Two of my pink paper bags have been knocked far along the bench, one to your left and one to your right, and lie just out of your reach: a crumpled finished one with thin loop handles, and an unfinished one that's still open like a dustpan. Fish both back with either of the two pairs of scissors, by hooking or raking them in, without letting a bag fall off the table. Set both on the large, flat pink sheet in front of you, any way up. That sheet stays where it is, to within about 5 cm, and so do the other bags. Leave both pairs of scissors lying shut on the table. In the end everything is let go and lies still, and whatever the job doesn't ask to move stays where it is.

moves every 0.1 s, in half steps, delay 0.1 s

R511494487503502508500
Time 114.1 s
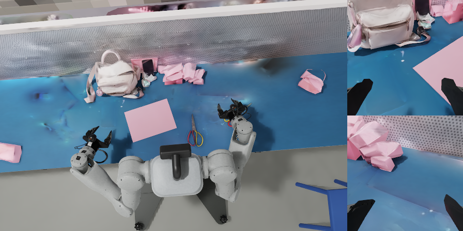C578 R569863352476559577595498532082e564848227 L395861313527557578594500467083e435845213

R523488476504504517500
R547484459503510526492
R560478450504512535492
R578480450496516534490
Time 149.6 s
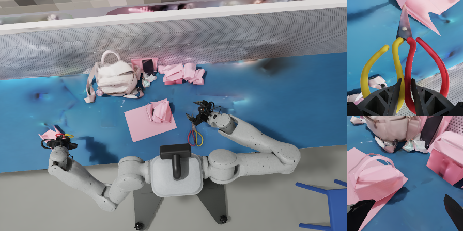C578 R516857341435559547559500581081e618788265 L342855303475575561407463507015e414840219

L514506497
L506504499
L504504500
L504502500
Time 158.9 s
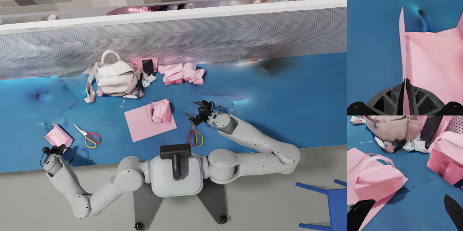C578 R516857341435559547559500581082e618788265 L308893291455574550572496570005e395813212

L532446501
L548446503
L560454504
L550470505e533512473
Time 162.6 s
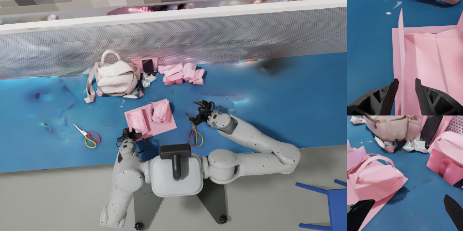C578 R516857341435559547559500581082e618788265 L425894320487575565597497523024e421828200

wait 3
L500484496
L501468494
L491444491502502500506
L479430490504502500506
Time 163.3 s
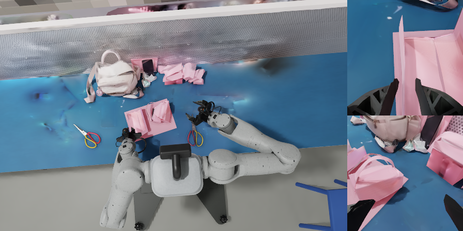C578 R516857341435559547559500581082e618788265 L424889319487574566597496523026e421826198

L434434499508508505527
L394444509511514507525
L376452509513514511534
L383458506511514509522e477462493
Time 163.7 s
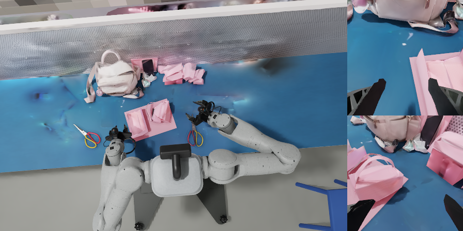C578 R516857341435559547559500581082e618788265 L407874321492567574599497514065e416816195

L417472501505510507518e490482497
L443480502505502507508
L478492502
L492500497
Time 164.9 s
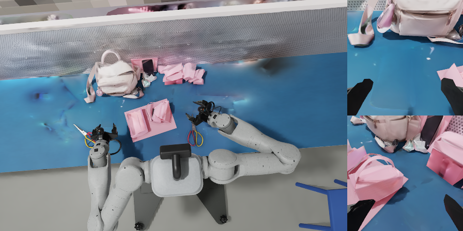C578 R516857341435559547559500581082e618788265 L395870322493564576600500510082e413812194

hold
hold
hold
hold
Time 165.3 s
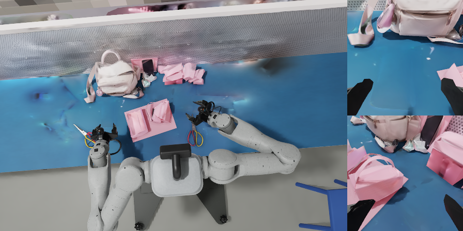C578 R516857341435559547559500581082e618788265 L395870322493564576600500510082e413812194

done
